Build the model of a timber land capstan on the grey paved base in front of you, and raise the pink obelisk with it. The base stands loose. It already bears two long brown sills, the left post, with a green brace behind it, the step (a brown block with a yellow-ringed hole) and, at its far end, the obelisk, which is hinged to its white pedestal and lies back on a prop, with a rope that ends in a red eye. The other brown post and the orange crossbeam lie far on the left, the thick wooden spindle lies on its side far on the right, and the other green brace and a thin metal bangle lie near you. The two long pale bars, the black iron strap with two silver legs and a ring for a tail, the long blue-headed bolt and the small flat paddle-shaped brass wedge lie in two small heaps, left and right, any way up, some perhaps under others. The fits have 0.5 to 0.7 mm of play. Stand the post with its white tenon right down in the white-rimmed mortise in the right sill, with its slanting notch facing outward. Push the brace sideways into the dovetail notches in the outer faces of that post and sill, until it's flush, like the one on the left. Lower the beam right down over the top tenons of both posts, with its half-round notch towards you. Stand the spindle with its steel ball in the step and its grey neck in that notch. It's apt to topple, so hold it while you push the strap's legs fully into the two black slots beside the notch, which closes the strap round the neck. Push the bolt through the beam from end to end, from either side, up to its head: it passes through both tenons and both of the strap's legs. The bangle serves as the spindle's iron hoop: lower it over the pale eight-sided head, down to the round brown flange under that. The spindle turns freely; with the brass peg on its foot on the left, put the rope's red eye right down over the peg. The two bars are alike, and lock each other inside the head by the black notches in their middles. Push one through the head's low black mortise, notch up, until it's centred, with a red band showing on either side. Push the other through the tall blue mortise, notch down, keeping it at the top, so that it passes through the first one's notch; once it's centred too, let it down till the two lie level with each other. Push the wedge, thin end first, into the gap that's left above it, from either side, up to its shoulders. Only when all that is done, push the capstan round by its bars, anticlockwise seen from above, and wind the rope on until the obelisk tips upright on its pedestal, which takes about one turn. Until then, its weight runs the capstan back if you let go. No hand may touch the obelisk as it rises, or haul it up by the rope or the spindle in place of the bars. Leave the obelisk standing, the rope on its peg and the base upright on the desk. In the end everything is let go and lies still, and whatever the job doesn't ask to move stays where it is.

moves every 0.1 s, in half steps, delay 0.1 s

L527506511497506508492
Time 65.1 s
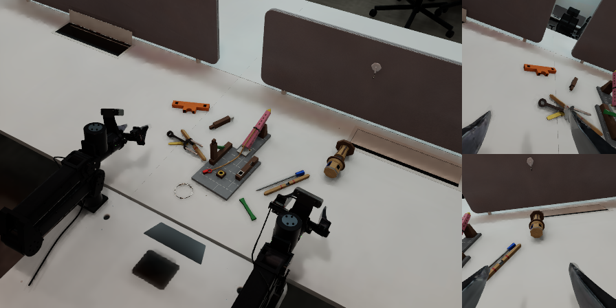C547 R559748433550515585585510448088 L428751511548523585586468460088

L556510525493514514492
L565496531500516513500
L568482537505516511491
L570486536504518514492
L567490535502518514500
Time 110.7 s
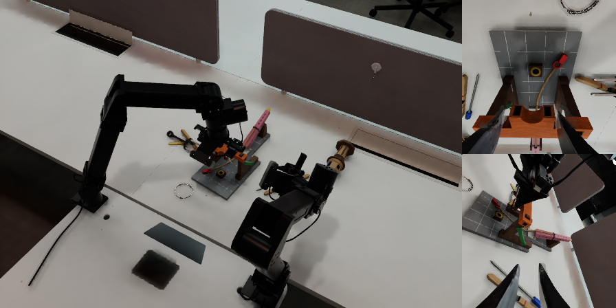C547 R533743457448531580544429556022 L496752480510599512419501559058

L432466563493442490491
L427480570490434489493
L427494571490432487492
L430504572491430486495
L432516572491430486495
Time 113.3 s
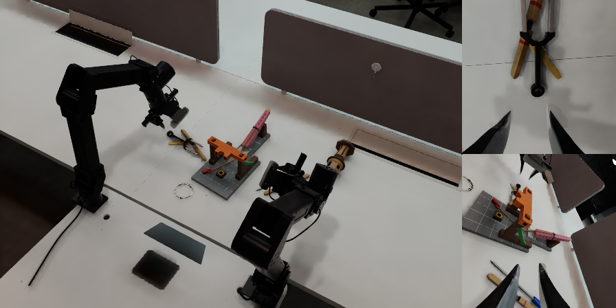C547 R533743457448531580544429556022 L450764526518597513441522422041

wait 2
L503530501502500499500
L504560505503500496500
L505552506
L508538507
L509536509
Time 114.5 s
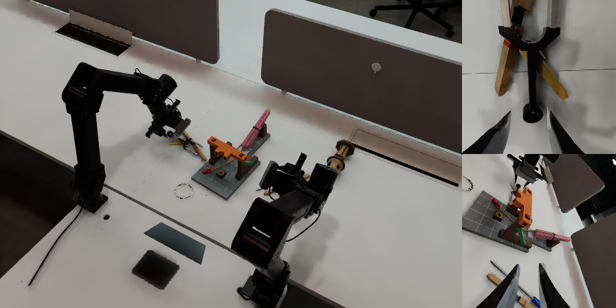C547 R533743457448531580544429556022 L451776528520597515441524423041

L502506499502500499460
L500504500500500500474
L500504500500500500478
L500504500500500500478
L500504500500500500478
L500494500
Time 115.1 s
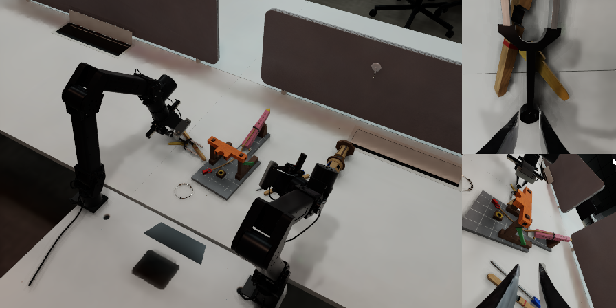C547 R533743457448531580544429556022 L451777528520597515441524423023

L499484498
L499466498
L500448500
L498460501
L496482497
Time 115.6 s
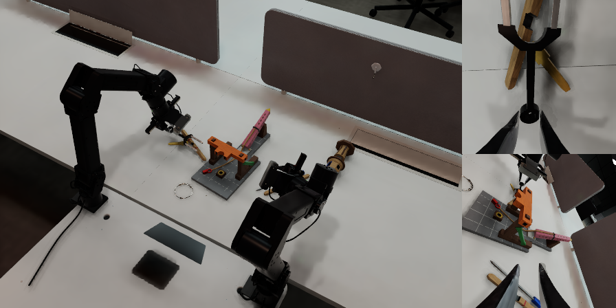C547 R533743457448531580544429556022 L451771528520597515441525423023

L496496495
L499496498
L500494500
L497496499
L498496501
hold
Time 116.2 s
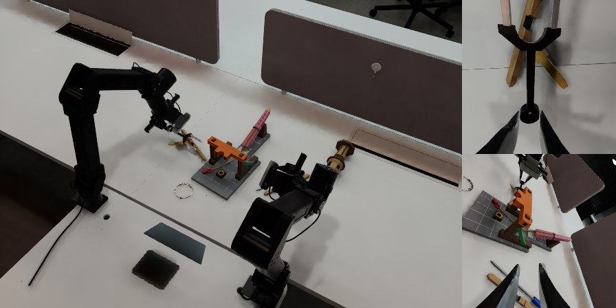C547 R533743457448531580544429556022 L451770527520597515441524423023

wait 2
L479502465485500516490
L459506431469498532490
L443514405459496544490
L436520402456494547490
L451532428468496535490
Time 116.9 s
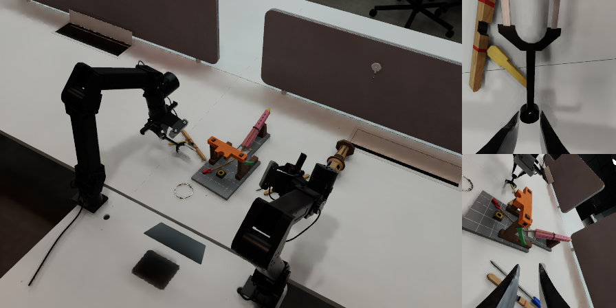C547 R533743457448531580544429556022 L444771516501600498440499420023

L467542453480496523490
L484538479490498511490
L492530493496500506490
L496516497499500503514
L496510497498500501511
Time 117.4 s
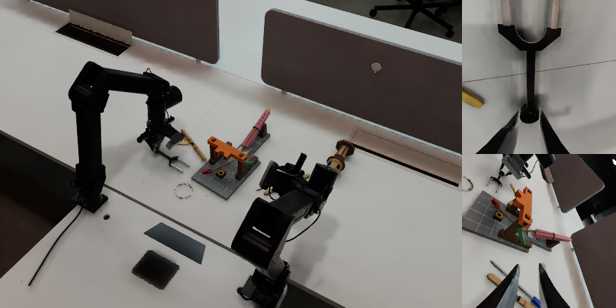C547 R533743457448531580544429556022 L439777508489598486443483420023

L496506495496500502508
L497504495
L497504493
L497504493
L499486498
L501468502
L504456505
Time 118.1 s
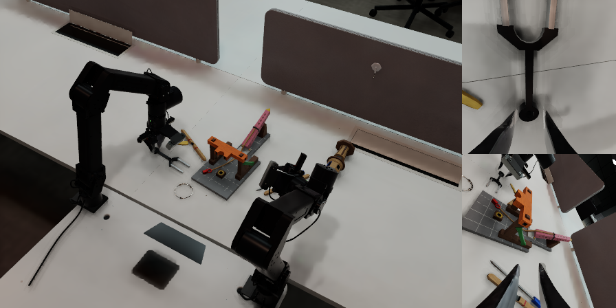C547 R533743457448531580544429556022 L439776509488598486443481420032

L504454503
L502470499
L500488496
L498496496
hold
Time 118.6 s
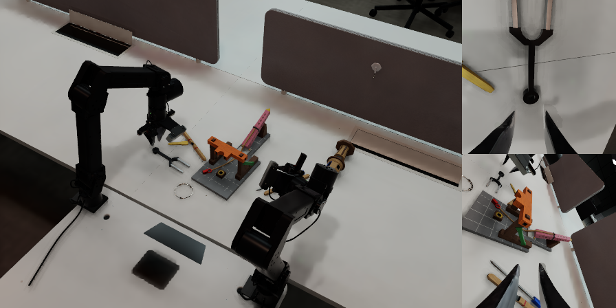C547 R533743457448531580544429556022 L440770509488598485443481420032

hold
L496492502492500473500
L491488504482498447500
L489486510477500431506
L494486507476504430506
L498486505478504435506
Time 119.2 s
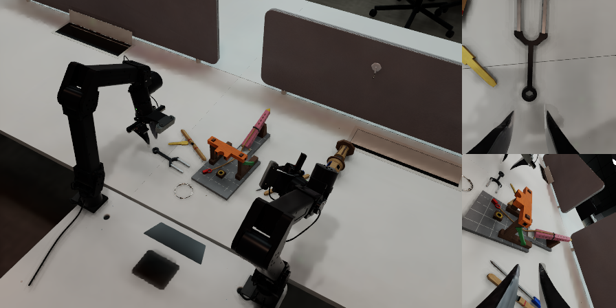C547 R533743457448531580544429556022 L437768510519595474441489420036

L498486501481504440500
L499490498484504457500
L501490497490504469500
L504494498494502483500
L504496498498502492500
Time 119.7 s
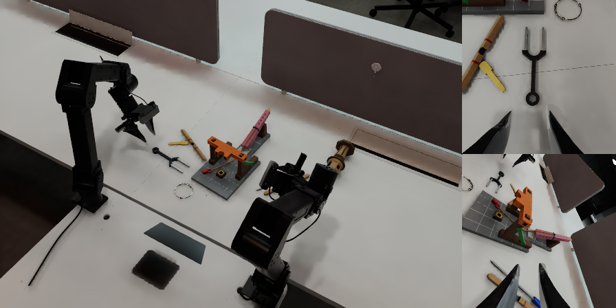C547 R533743457448531580544429556022 L436766511549579463439500421040

hold
hold
hold
L511526495496500497500
L517554490
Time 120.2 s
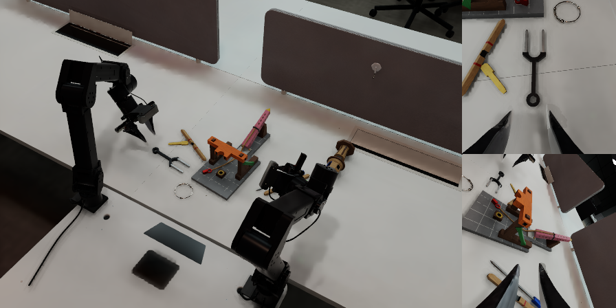C547 R533743457448531580544429556022 L436766511551577462439502421040

L514548493
L513534499500498500500
L514530498
L514530493
L514524493
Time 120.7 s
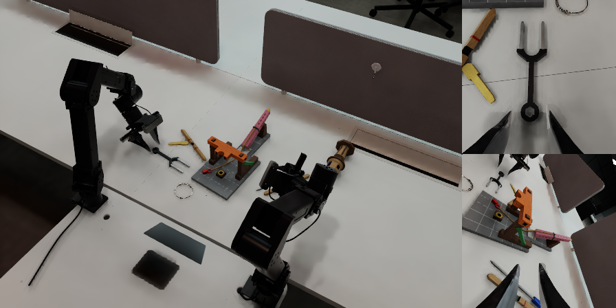C547 R533743457448531580544429556022 L439775509551576460438500421040

L510512498
L504506500
L503502501499498498460
L500502500499498498460
L500502500500498500475
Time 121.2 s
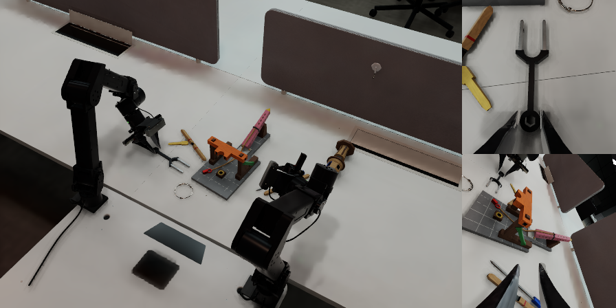C547 R533743457448531580544429556022 L441777507551576461438501421024

L501502502500498500479
L501502502500500500479
L500502500500500500479
L500492500
L500484500
L500464500
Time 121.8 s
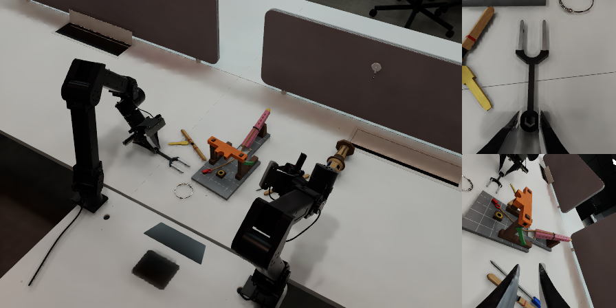C547 R533743457448531580544429556022 L441777508551576461439501421022

L499446498
L498462496
L497484495
L497494495
L498496496
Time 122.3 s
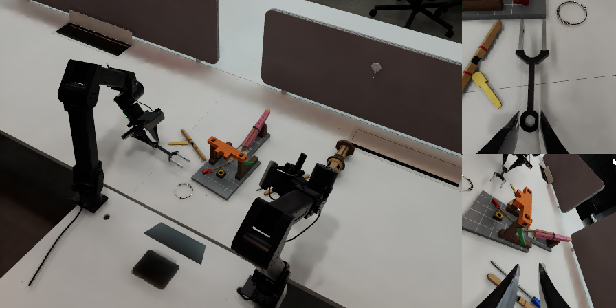C547 R533743457448531580544429556022 L441771508552576461439501421022

L499496498
L499496498
L499496498
hold
hold
hold
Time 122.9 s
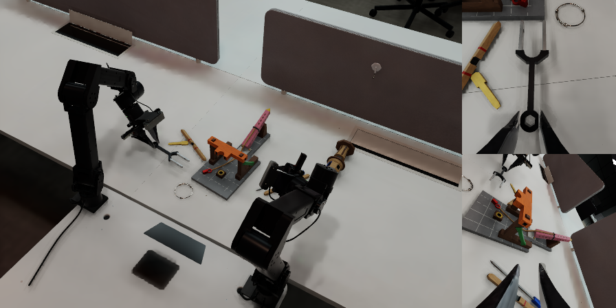C547 R533743457448531580544429556022 L441770507551576461439500421022

hold
R530508512491526513506
R558518526481552525506
R580524535475568532509
R586526537475570536506
R585526535475572536509
R584526534475572536507
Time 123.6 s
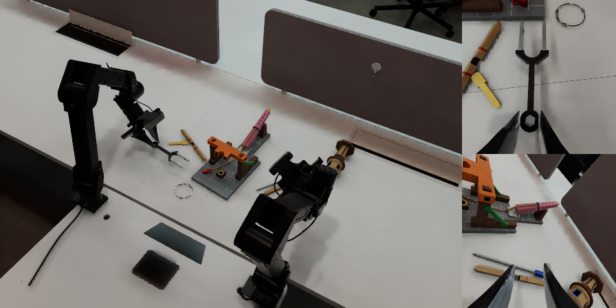C547 R547748463476537590576450541034 L441770507551576461439500421022

R586524533477572535509
R585524531477572535506
R584524529476572533509
R583528527474572534507
R583530525474572534509
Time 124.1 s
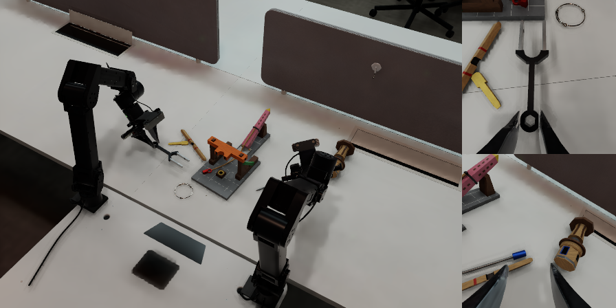C547 R563753470509552585597476504046 L441770507551576461439500421022

R581530522474572534506
R572528517477566531509
R563526512480558527506
R545518506485542520500
R531512501489532514500
